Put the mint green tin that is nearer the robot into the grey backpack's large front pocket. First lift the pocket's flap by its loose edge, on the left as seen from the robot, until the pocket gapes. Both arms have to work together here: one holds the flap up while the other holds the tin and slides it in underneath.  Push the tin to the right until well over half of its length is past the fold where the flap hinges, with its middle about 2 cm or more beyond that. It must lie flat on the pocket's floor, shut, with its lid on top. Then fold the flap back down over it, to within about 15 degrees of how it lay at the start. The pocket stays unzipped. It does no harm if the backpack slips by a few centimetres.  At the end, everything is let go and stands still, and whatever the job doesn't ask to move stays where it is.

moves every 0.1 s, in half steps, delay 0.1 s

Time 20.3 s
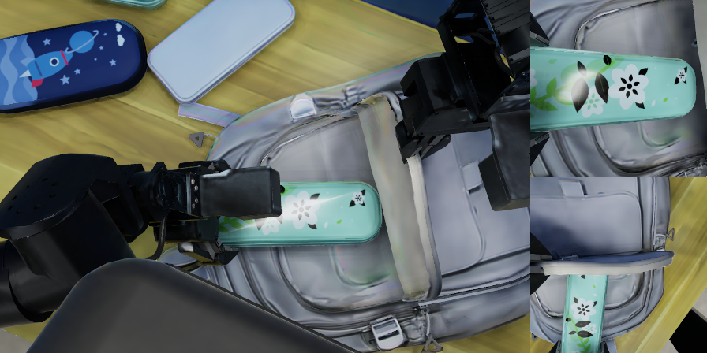C581 R538678286481595474404477487006e584596248 L493711272540592500501500400079e403654241

L564508500
L553504501
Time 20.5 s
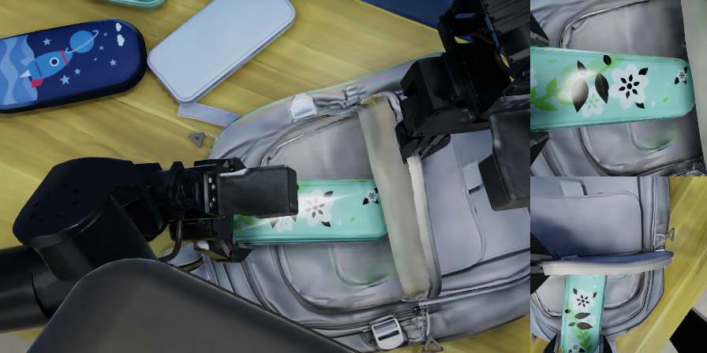C581 R538678286481595474404477487006e584596248 L496712272540592500502499400079e406656241

L553504505
L562506506
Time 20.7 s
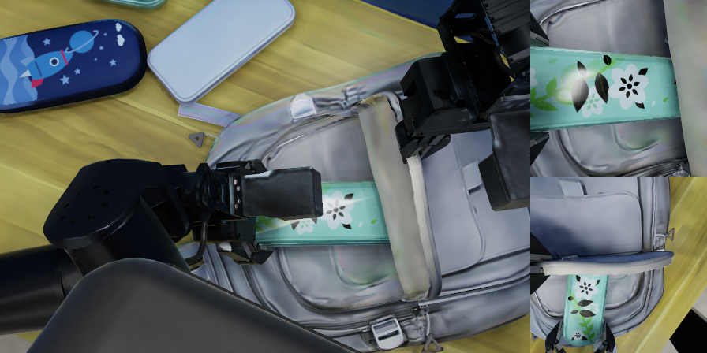C581 R538678286481595474404477487006e584596248 L502713272540592500501499400079e412658242

L571504504501502497490e566518497
L566502506e560514491
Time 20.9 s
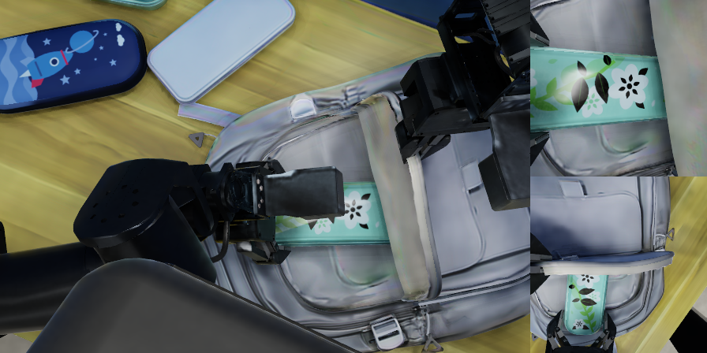C581 R538678286481595474404477487006e584596248 L508714272540591500501499400079e418659243

L552506499500500496490
L545506502501500493490
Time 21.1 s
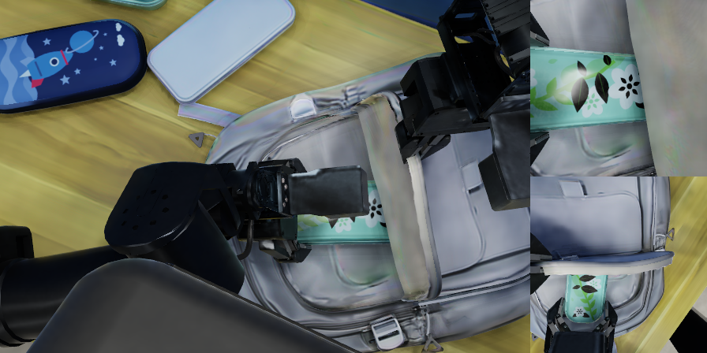C581 R538678286481595474404477487006e584596248 L514714272541591500501499400079e423661242

L523506503500500496518
L507504501500500500518
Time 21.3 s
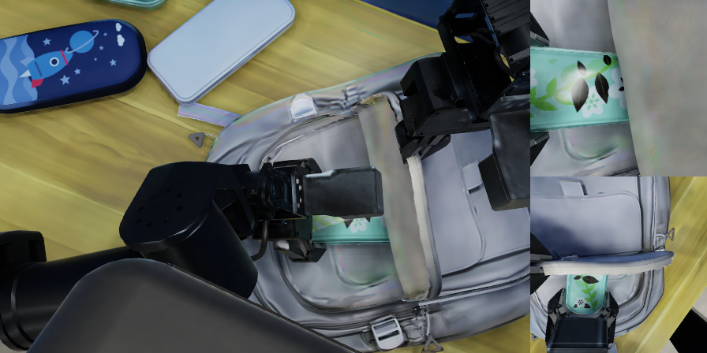C581 R538678286481595474404477487006e584596248 L518715272543590500501500400079e426661241

L501500502500500500516
L501500502500500500506
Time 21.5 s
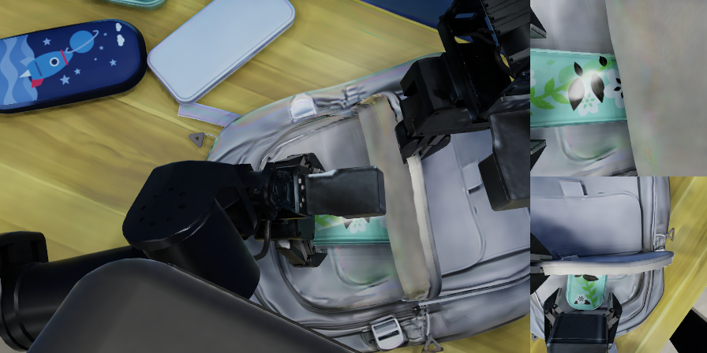C581 R538678286481595474404477487006e584596248 L518715272543590500501500400093e426661241

hold
hold
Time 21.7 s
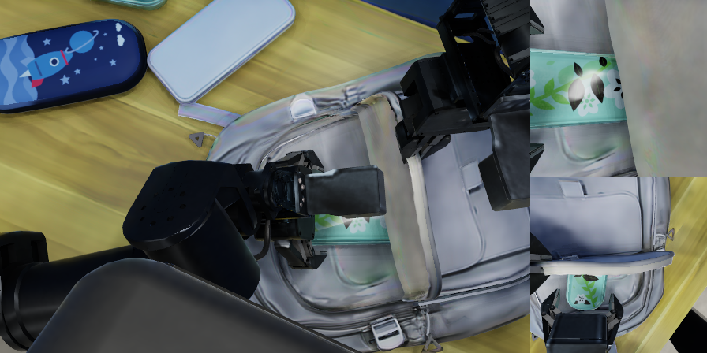C581 R538678286481595474404477487006e584596248 L518715273543590500501500400096e426661241

hold
L480500500500500496500
L461500500500500491500
L438504499500498496481
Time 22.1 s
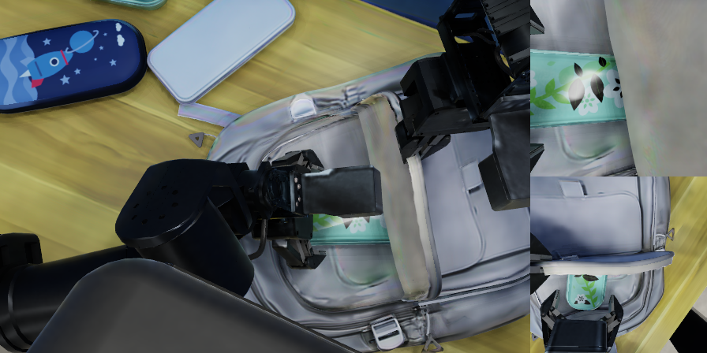C581 R538678286481595474404477487006e584596248 L517714273546589500500500400096e423661239

L431504498500498500481
L449502498501498502461
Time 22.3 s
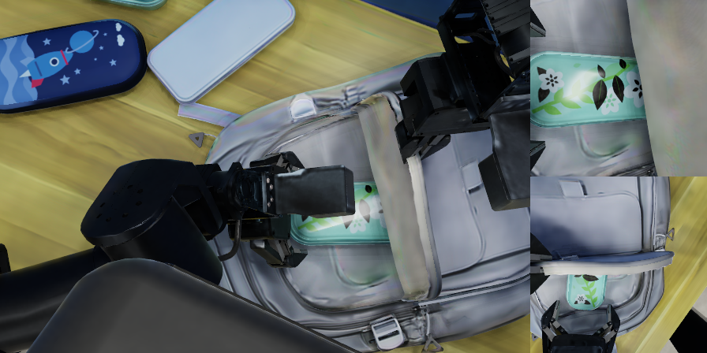C581 R538678286481595474404477487006e584596248 L511715272547588500501500400086e417660237

L467502499501500502472
L500502500500500500475
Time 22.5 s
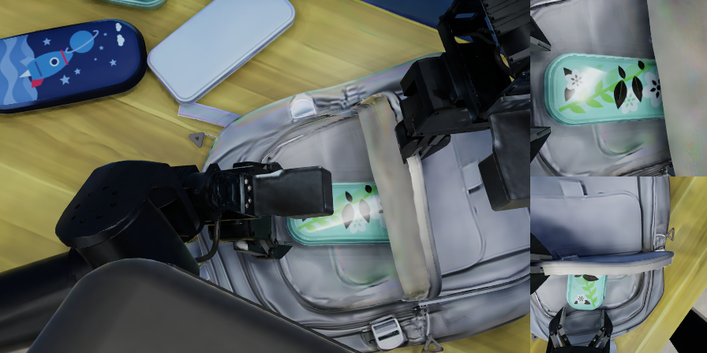C581 R538678286481595474404477487006e584596248 L506715272547588500501500400064e413658235

L521502502500500500489
L538500501500500500494
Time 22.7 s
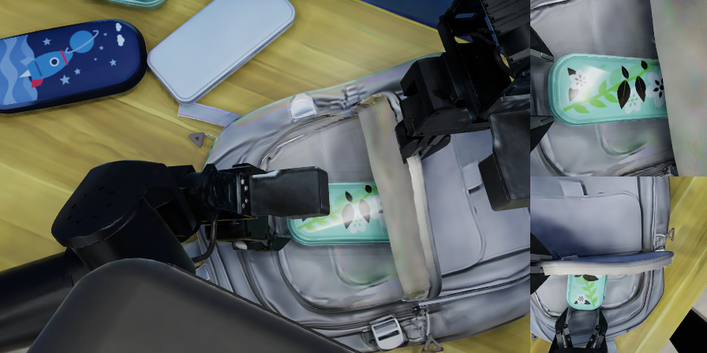C581 R538678286481595474404477487006e584596248 L507715272547588500501500400050e414658235

L538500501
L533500501
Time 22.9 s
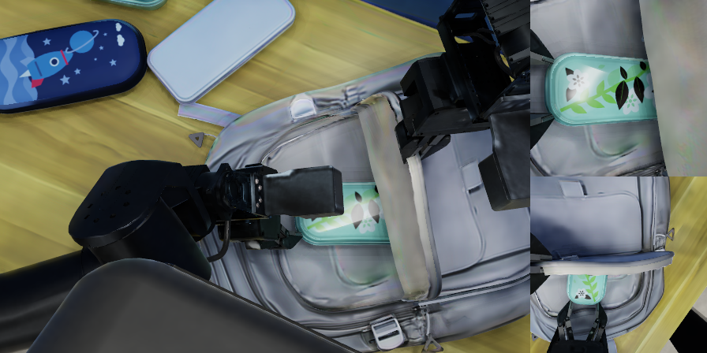C581 R538678286481595474404477487006e584596248 L511715273547588500501500400047e418660237

L524502500
L513502501
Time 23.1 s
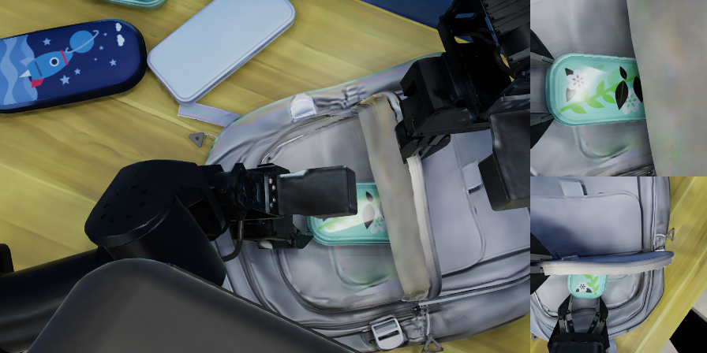C581 R538678286481595474404477487006e584596248 L513715272547588500501500400047e419660237

L511502500
L511502500
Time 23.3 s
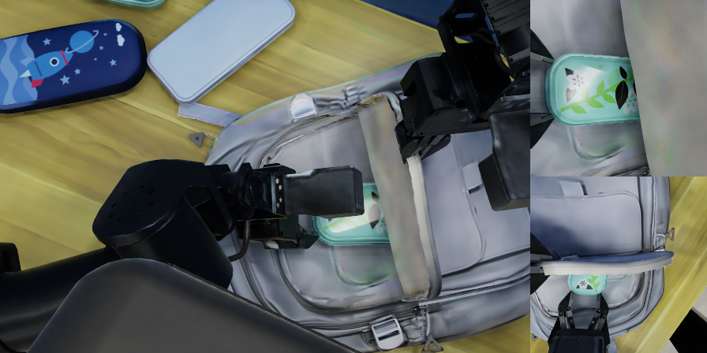C581 R538678286481595474404477487006e584596248 L515715272547588500501499400047e421660237

L513502501
L512502501
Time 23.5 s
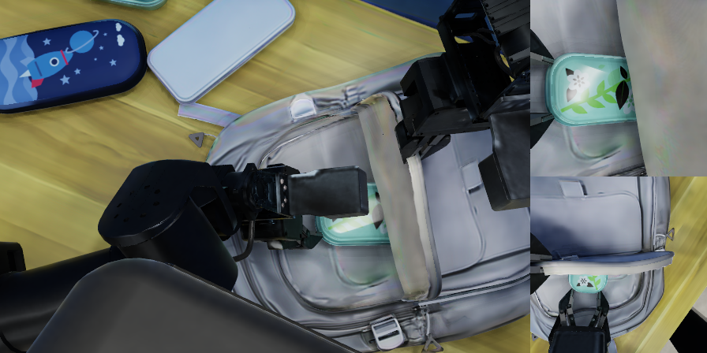C581 R538678286481595474404477487006e584596248 L516715272547588500501499400047e422661238

L512502501
L512504501
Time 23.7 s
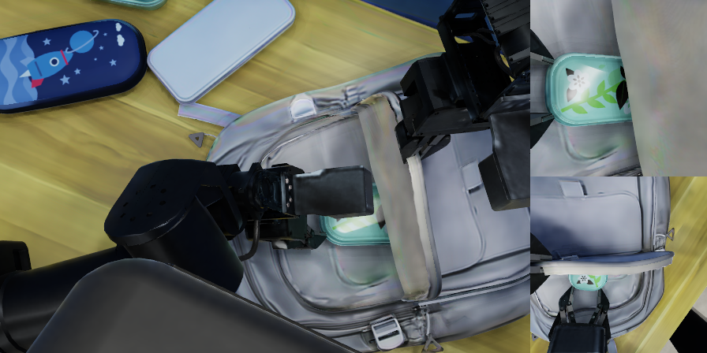C581 R538678286481595474404477487006e584596248 L517715272547588500501499400047e423661238

L507502501e503500512
Le499500512
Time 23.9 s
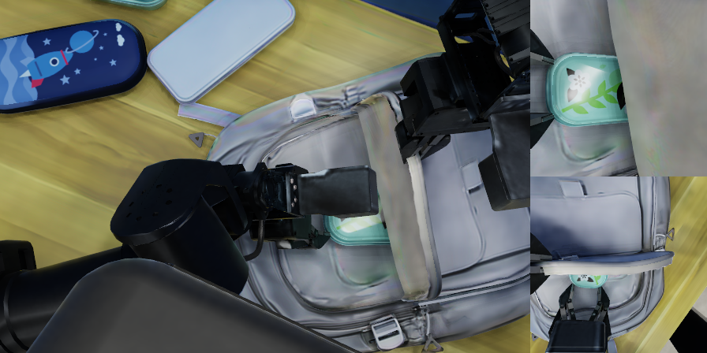C581 R538678286481595474404477487006e584596248 L518716272547588500501499400047e424661239

hold
hold
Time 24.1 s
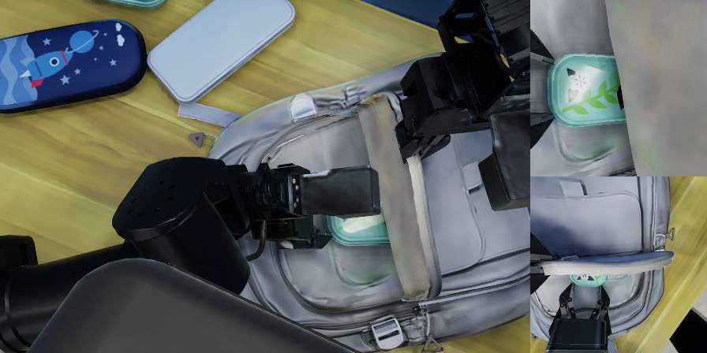C581 R538678286481595474404477487006e584596248 L518716272547588500501499400047e424661239

hold
L474490501
L452478501
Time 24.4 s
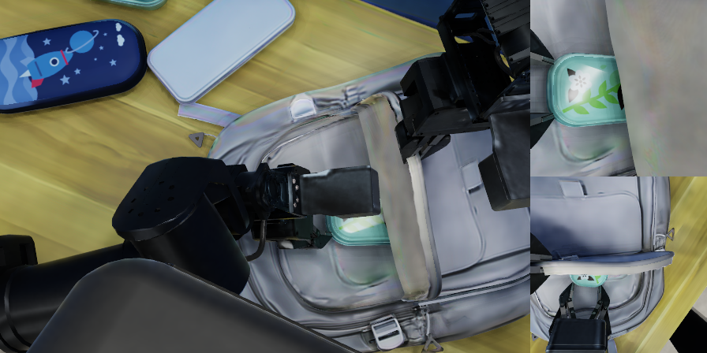C581 R538678286481595474404477487006e584596248 L518715273547588500501500400047e423661239

R500512500 L438466503500506500500
R500524500 L438460503500508500500
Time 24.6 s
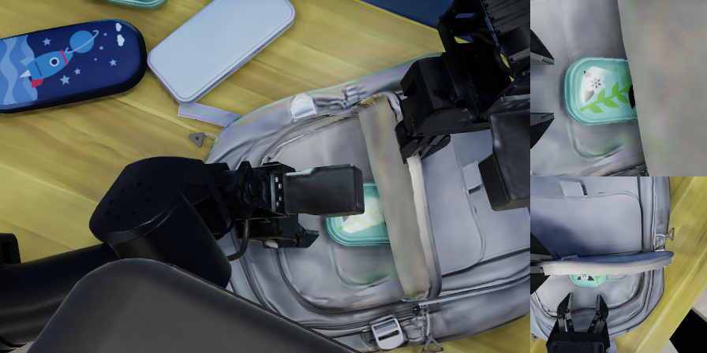C581 R538679286481595474404477487006e584596248 L513712273547588500500500400047e418660240

R502528499 L444462507500508500500
R499518498500500500520 L448460512500512500500
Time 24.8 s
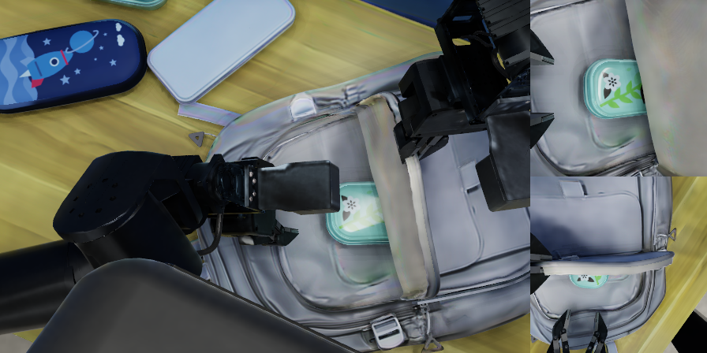C581 R538681286481595474404477487006e584598248 L507708273547588498497500400047e412658242

R497508497500500500520 L448456521500514500500
R496504495498500501516e497490503 L450456524503516501500e451476524
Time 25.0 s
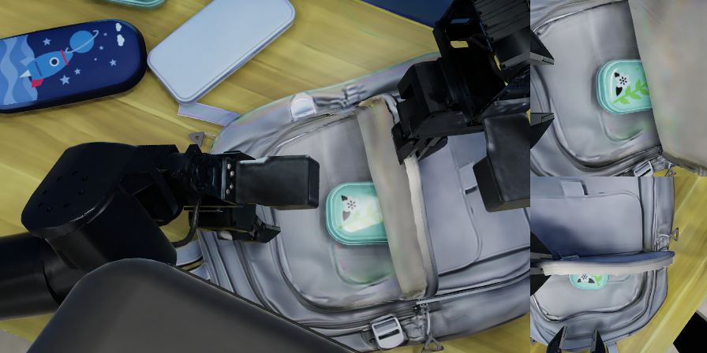C581 R538682286481595475404477487020e583599248 L500703274546588495491499400047e406655245

R482502493504502498513e507484497 L466470546503508501500e471484519
R473496492510502493510 L475486563
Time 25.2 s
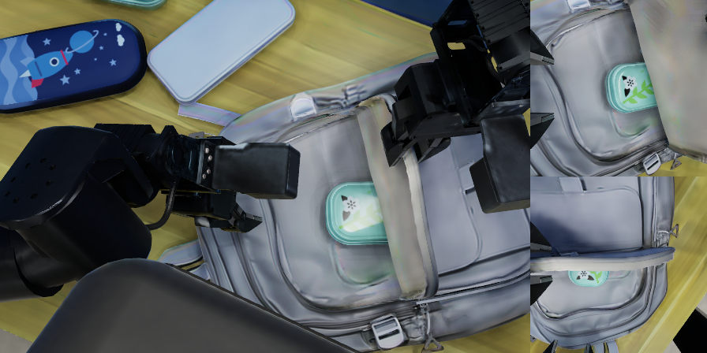C581 R537683286480595475404476487025e584598248 L497700277546589494487499401047e403654247

R465492485510502493507 L479492577
R479494487505500496500 L487494554
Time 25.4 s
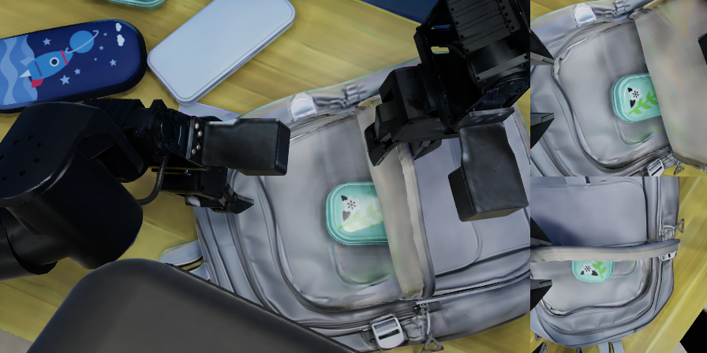C581 R533682286482596479403479488032e585596247 L495699283546589493487499401047e402653250

R476498486505500498510 L487494554
R471502489511502495510 L485494561
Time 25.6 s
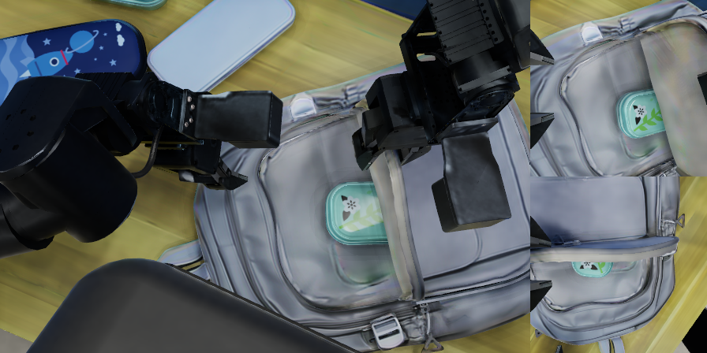C581 R531682285484597481403481487034e586596247 L494699288546589494487499401047e401652252

R462502484513502494507 L479492581
R476500486507500497500 L487494554
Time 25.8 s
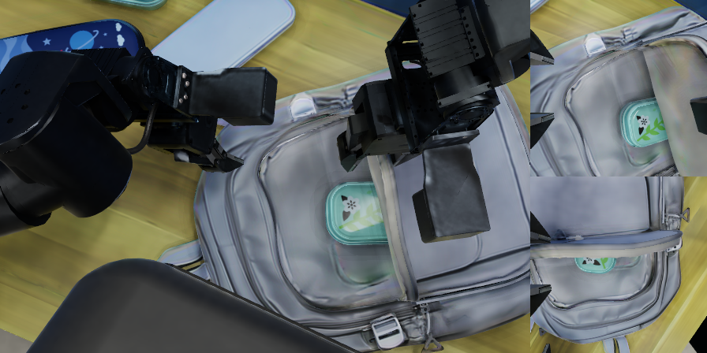C581 R527682284485598486402484488042e587595246 L492698294546589493487499401047e401651254

R467506484511500495510 L495496524
R455514483518502492510
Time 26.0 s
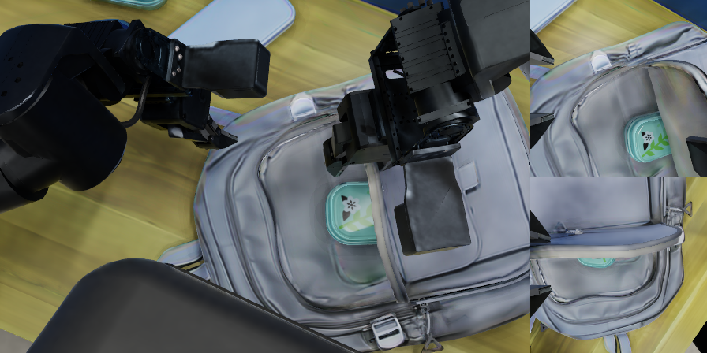C581 R525682284487599490402486488044e588596245 L491698299546589494488500401047e401651256

R441522469523500492507
R444528468525500491500
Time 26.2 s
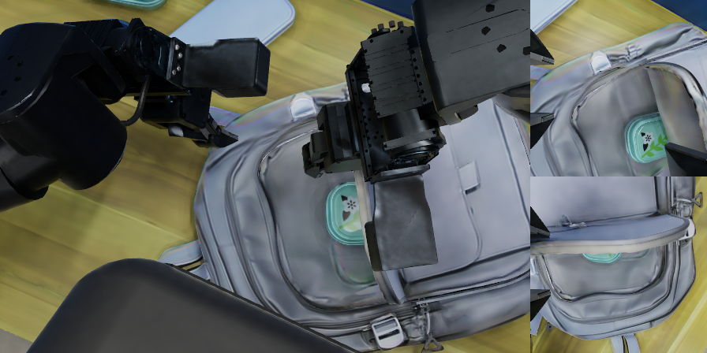C581 R520683283491600499401491488051e588597245 L491698299546589494488500401047e401651257

R447536464523498492500
R451542463522496490500
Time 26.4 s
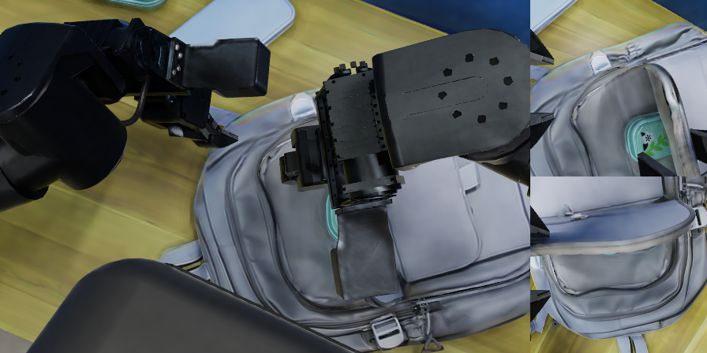C581 R515685281495599509401496488052e588600244 L491698299546589494488500401047e401651257

R453548462522496490500
R453552464523496492500
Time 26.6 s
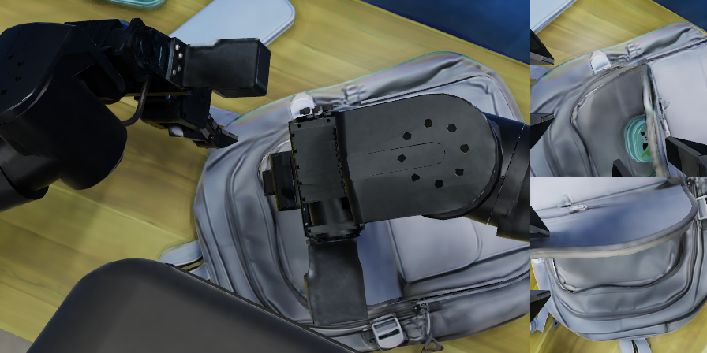C581 R511689280499598519401501487052e586605244 L491698299546589494488500401047e401651257

R461554467520496491500
R471552469515496494500
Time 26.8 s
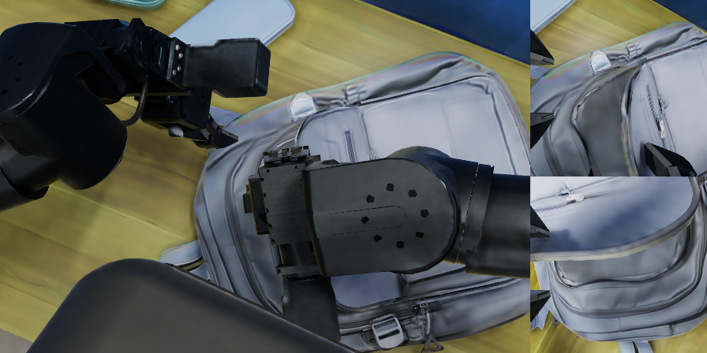C581 R507694278502596528401506487052e584610244 L491698299546589494488500401047e401651257

R481538476509498496500e484548488
R487532480507498495500e487544486
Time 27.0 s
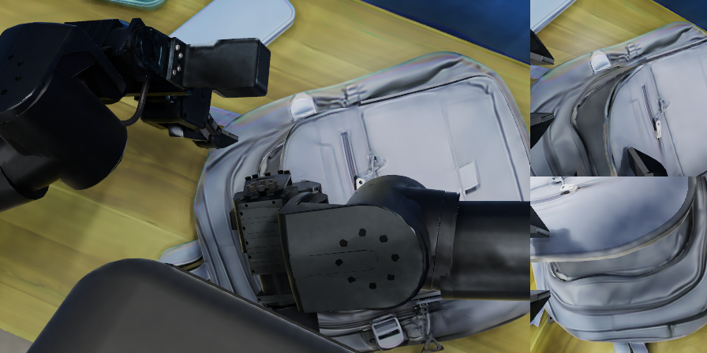C581 R505698276504594534401509486052e581615244 L491698299546589494488500401047e401651257

R486530484507498497500
R490528487507498497500
